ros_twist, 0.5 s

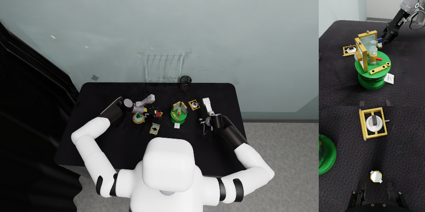R 483 -245 53, 46 11 -88, 24 -97 0, 41. L 501 55 93, 12 -81 -57, -99 -15 0, 43. Camera -100 23 1249, 50 3 -87, 5 -100 0

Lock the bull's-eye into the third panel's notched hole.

right_twist: {linear: {x: 0.025, y: 0.005, z: -0.050}, angular: {x: 0.01, y: 0.00, z: 0.00}}
right_gripper: {position: 0.041}
left_twist: {linear: {x: 0.000, y: 0.000, z: 0.000}, angular: {x: 0.00, y: 0.00, z: 0.00}}
left_gripper: {position: 0.044}
